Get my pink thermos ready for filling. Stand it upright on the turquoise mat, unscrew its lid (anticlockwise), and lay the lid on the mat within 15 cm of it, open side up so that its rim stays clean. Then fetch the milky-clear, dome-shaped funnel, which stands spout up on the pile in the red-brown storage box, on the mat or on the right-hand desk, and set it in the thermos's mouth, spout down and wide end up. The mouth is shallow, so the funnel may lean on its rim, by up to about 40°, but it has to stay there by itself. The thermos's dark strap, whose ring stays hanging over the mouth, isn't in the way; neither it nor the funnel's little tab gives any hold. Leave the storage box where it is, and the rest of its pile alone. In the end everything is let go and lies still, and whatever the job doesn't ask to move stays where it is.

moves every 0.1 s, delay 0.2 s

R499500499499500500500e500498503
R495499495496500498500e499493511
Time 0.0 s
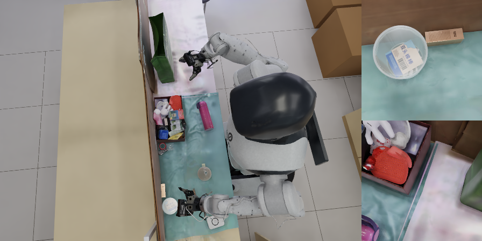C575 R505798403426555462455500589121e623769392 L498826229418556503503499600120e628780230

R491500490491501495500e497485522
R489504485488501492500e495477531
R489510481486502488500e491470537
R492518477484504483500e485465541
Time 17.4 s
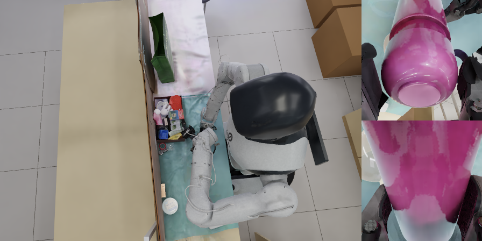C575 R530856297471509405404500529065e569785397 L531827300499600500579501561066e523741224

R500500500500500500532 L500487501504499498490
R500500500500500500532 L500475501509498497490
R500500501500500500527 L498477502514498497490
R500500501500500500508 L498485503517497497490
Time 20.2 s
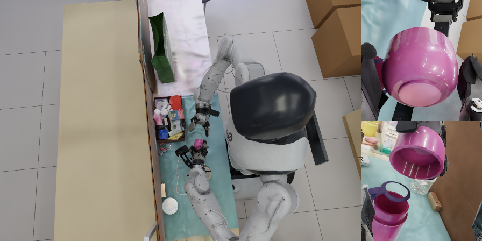C575 R529808315490479403411459518095e568763419 L529809304512549587562428532066e558754184

L498499500511497496490
L497500500511497497490
L497497502514497496490
L497499502512497496490
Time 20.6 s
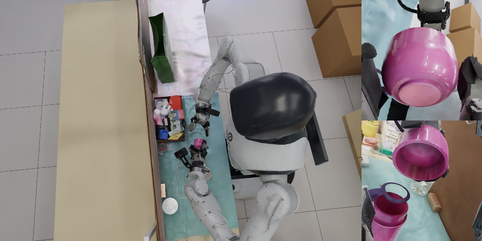C575 R529808315490479403411459518095e568763419 L529807305511534593558422522066e560756184

L498501501505498498490
hold
hold
hold
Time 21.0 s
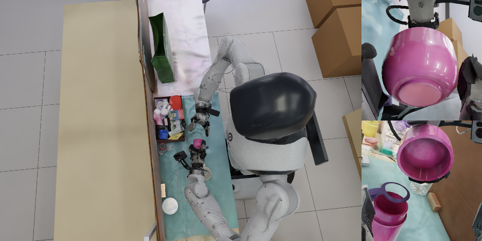C575 R529808315490479403411458518095e568763419 L528806306509522597555417514066e562759185

hold
R498496485500500501495
R497493471500500501495
R498491473
R499493476
R499494474
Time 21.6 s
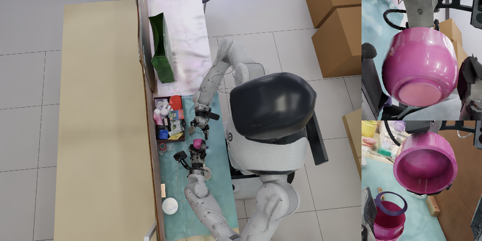C575 R528806308490479403412457518092e567765417 L528806306509522597555417514066e562759185

R500494480
R500497489
R501500496500499499460
R501500498500499499460
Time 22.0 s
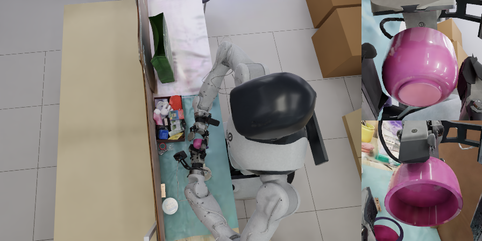C575 R527804300490479403412457519091e566768415 L528806306509522597555417514066e562759185

R501501499500500500460
R500501499500500500460
R500500499500500499460
R500500499500500500460
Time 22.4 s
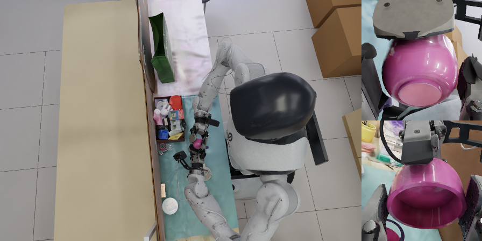C575 R527804300491479403411457518067e566768415 L528806306508522597555417514066e562759185

L501500500500501500525
L501500500500501500525
L500500500500500500520
L500500500500500500505
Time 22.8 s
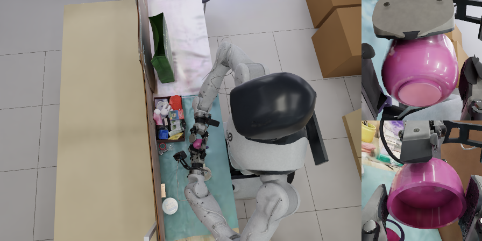C575 R527804300491479403411457518067e566768414 L528806306509522597555417513077e562759185

hold
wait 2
R502505509504500500490 L498497485
R503511517507499500490 L497494470
R504512519508499500490 L495494468
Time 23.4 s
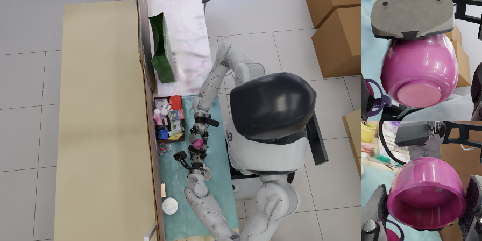C575 R527804300490480403411457518067e566768415 L528806305509521597554417513090e562758184

R505514516512499500490 L498500480496499504500
R506517514516498500490 L501506488492499507500
R506518512518498500490 L504508490491499507500
R505518511518498501490 L504508489491499506500
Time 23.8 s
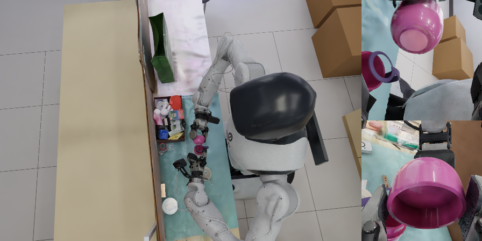C575 R528810307492495400412454510067e566761419 L527806295508526596557420517090e566753180

R505516510518497501490 L504509489491499506500
R504517510519497500490 L504509489490500506500
R504516510519498501490 L505510488490500505500
R504516511518498501490 L506511488490500505500
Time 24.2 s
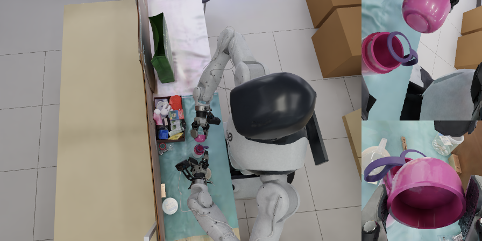C575 R530819311495522403412453494067e566753424 L529810291504540592564428529090e569750176

R505516510518497501490 L507513487490501505500
R504517509519497501490 L507513488490501505500
R504516508518498501490 L507513487490500505500
R503516507518498501490 L508513487490500505500
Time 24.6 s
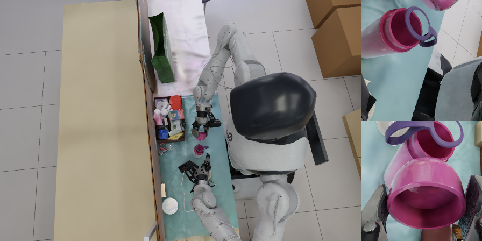C575 R532827315498549413413457478067e566748426 L531816286500553585569438538090e571747174

R504517507518497501490e502509497 L508514487490500505500
R504515505517497501490e502514495 L509514488490500505500e510500497
R505516505517498501490 L510514489490500505500e510500498
R506517505518498501490 L509513489491499505500
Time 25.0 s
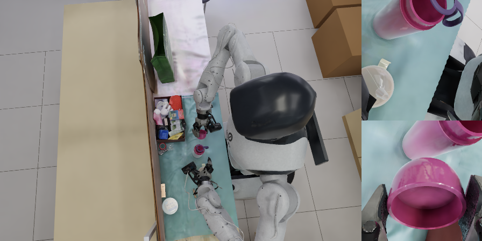C575 R533835320499572430414464463067e565750425 L533822280495565575573451547090e574744173

R505517504518498500490 L509512489491499506500
R505516503517498500490 L510513489491500506500
R505516504517498501490 L510512491491500506500
R506517504517497501490 L509513490491499506500
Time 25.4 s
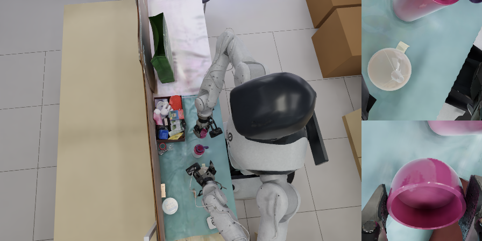C575 R535843323500588453416475452067e565759420 L535827275488575565576465554090e577744172

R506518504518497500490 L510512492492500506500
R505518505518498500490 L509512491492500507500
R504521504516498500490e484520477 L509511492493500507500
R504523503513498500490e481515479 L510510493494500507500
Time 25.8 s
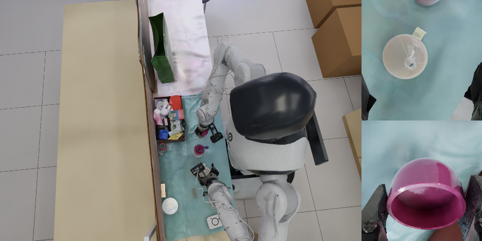C575 R537851327499598480418488444067e562769413 L538833271479581555579481558090e579745172

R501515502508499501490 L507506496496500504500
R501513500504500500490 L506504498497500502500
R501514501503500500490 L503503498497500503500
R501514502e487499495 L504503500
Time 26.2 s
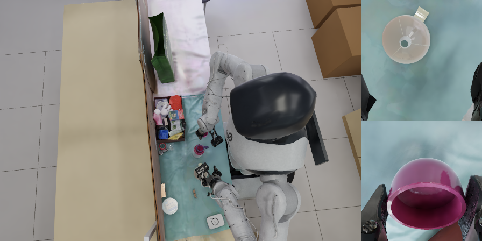C575 R538858328499600495419496442067e558775405 L540836268472583548580493560090e580745172

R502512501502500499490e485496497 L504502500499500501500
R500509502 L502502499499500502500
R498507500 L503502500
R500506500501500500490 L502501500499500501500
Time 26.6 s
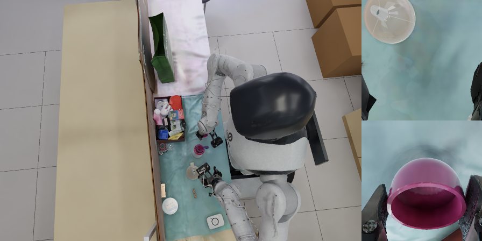C575 R539863329500600498419499441067e554776403 L540837267469583545580497560090e581746172

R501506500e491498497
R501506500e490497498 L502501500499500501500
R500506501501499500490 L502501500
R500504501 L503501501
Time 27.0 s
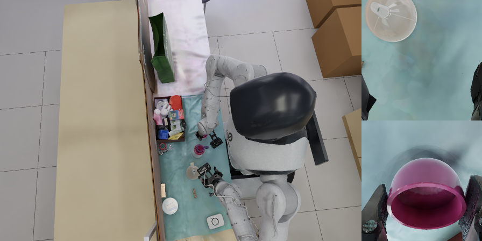C575 R539866329499600500419499442067e553776402 L540838267467584544580499560090e581746172

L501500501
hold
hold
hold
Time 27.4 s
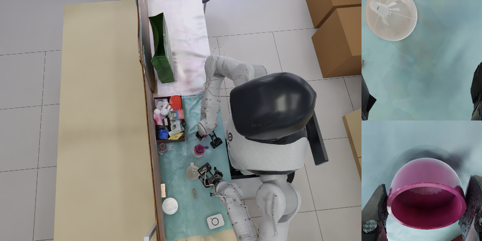C575 R539867329499600500419500441067e551776401 L541838266467584544580500560090e581746172

R500500500500500500522
R500500500500500500522
R500500500500500500518
hold
hold
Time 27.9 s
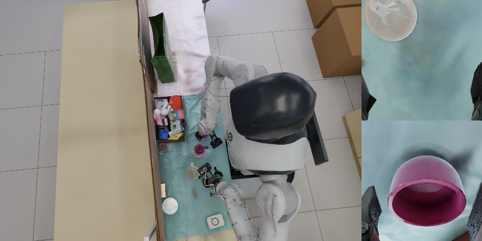C575 R539867329499600500419500441085e551776401 L541838267467584544580500560090e581747172

hold
hold
R499485498498500499500 L489506503500500501460
R499470497496501499500 L477512505499499501460
R496468497496501500500 L473512503499499501468
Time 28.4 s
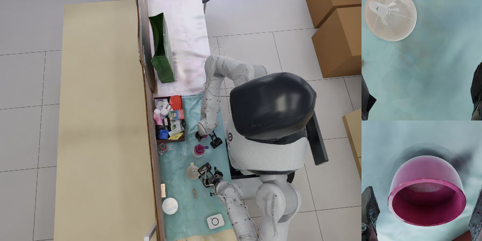C575 R539866329500600500419500441087e551775402 L541839267467584544580500560084e580747173

R496473495493501498500 L473513503500499501487
R496476493491501497500e494482514 L475516503
R495479494491501498500e494482513 L477514503
R496488497495501499500 L485508501
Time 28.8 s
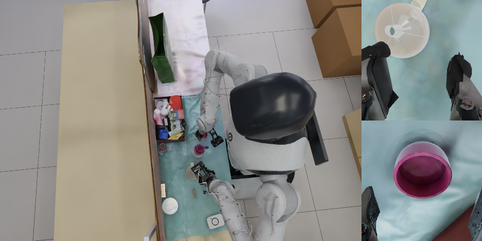C575 R539855327503600491418498442087e551771406 L532844269467584544579500561046e576752176

R498491498496501499500 L489508501
R498491496494501498500 L491510501499499500500
R497491496494501498500 L492510501
R497493498496501499500 L493508501
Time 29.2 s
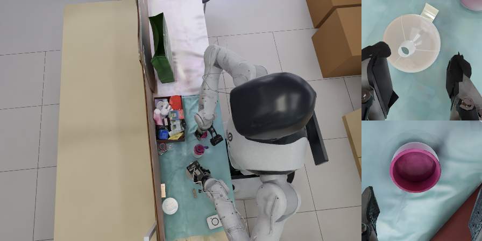C575 R538850325506598482418495444087e550766410 L527848270466584543579501561046e573756179

R498494497497501499500 L494507500
R498495498497500499500e495491503 L494506500
R498495498497500499500e494491504 L495505500
R498496499497500499500 L495505500e503505503
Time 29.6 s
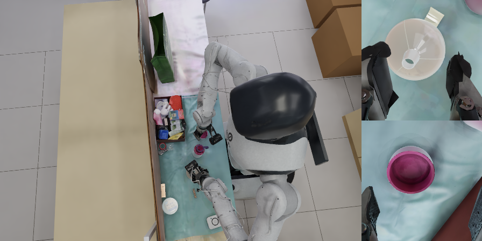C575 R537847323508597476417493445087e550764412 L525851271466584542579501561046e572758181

R499496498497501499500 L496505500e503505503
R499496499 L497505499
R499497499 L498503499
L498501499
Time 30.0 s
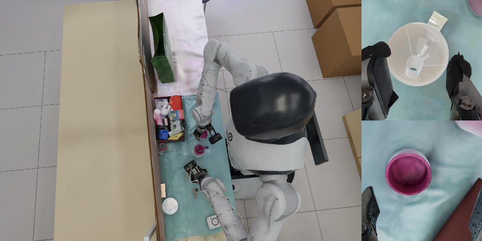C575 R537846323509596472416493446087e549761413 L523853272466584543579501561046e572760182

hold
hold
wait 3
L500500500500499500460
L500500500500499500460
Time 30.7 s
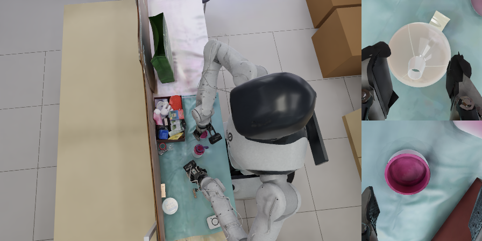C575 R537845322509596472416492446087e549761413 L523854271466584542579501562046e572760182

L501500501500500500469
L501500501500500500489
L501500500500500500489
L501500500500500500489
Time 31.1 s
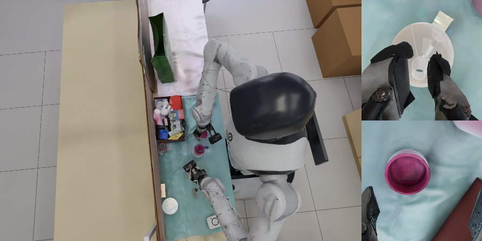C575 R537845322509596472416492446087e549761413 L523854271465584542578501562012e572760182

R498493495494501498531 L501485500
R495485490488502495531 L500470500
R492482490487502495519 L497468497509499501490
R492483491487503495500 L496473494517497502490
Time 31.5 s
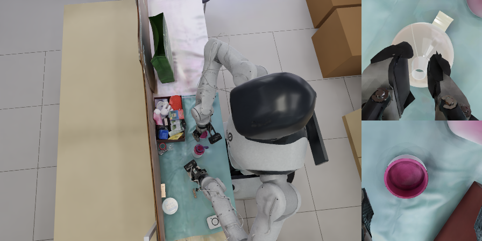C575 R537843320512593466416491447106e549760414 L524850272466584542579501562012e573758181

R493484491487503494500 L499479488518496501490
R492484491487502494500 L501479490518496501490
R492483491487502495500 L500478489518496501490
R492484491488503495500 L500478489518497501490
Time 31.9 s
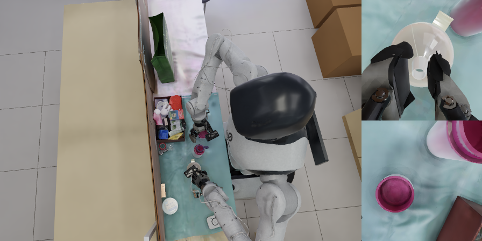C575 R534835315518583447413488452117e551756418 L523838271463571560577487563012e579750174

R493484491488503494500 L499478489517496502490
R494484490487502494500 L500478490517496502490
R494484491487502494500 L502477491518496501490
R494484491487503494500e497496500 L501478490517495501490
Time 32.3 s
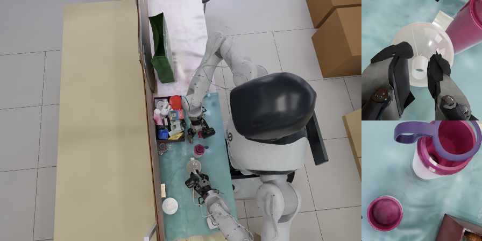C575 R531827310522569431410487458117e552754419 L523827269458550575574472560012e584744171

R495484491487503494500e496497500 L502478492517495502490
R494484491488502494500 L503478494518495501490
R494484491487502494500 L503479495518495500490
R494483490486502494500 L504481496518495500490e509506502
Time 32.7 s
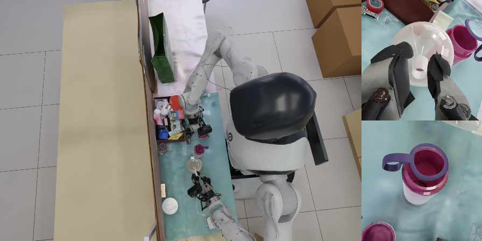C575 R529820306524552418408487464117e551753419 L523816267451526583572458555012e587742170

R495484490487502494500 L505482498518496499490e508510503
R495484489487503494500 L504483500518496499490
R495483489487503493500 L503484501518496498490
R496483490487502493500 L504486502518497497490
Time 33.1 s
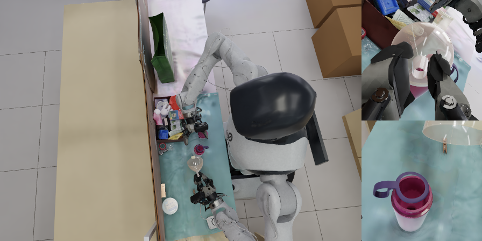C575 R526812302525533409405488469117e551755418 L525807266446503584568443546012e590745171

R495483490487502494500 L504487502519497497490
R495483489487503494500 L505489503519498497490
R496488492490502495500 L504494503514499497490
R499493495493501497500 L503498502508499498490
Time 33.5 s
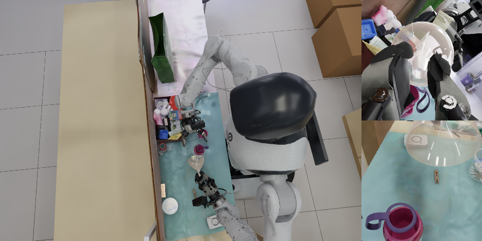C575 R524804298524513404404492475117e550758416 L526800267442481579565430531012e590750173

R499496497496501498500 L502498501505499499490
R500496497496500498500 L502498501505500499490
R499496497496500498500 L501498501505500499490
R500497497497500498500e495500497 L501499501505500499490
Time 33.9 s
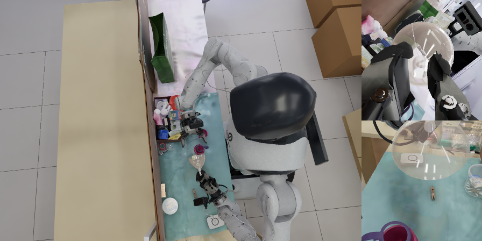C575 R523800296522502403403493478117e549760414 L527798267440473575563425523012e590754175

R500496497497501498500e495499498 L502499501505500499490
R500498498
hold
hold
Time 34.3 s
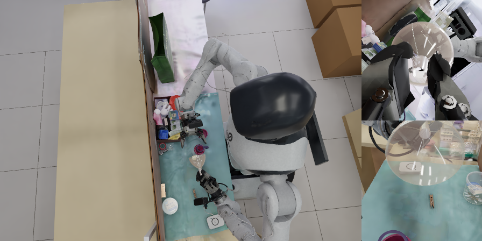C575 R522798295521498402402495479117e548761413 L527797268440468573562423518012e590756177

hold
R505498485500499499500
R509497471
R509496474499498500500
R508497478
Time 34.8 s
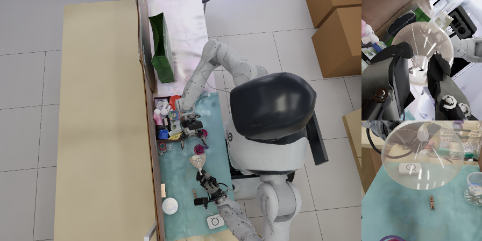C575 R523798291521498402402495479117e547762412 L527797268440468573562423517012e590757177

R506500476501499500500
R505499482
R504498490
R502500496500500500460
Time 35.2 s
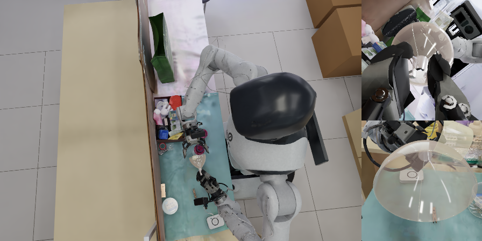C575 R525798281523498403403495477117e545766407 L527797268440468573562423517012e590757177

R502500498500499500460
R501500500500499500460
R501500500500500500460
R501500500500500500460
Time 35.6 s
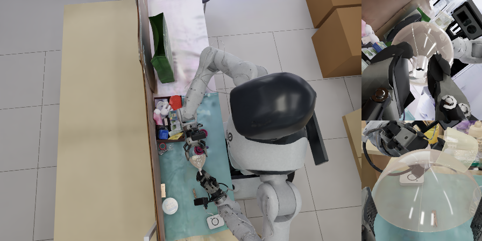C575 R526797279523498403403495477091e544767406 L527797268440468573562423517012e590757177

R501500500500500500460
L500500500500500500529
L500500500500500500529
L500500500500500500522
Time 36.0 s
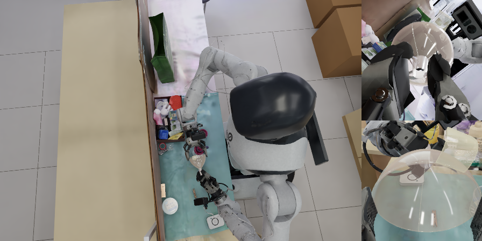C575 R526797279523498403403495477091e544767406 L527797268440468573562423517015e590757177

L500500500500500500505
hold
hold
hold
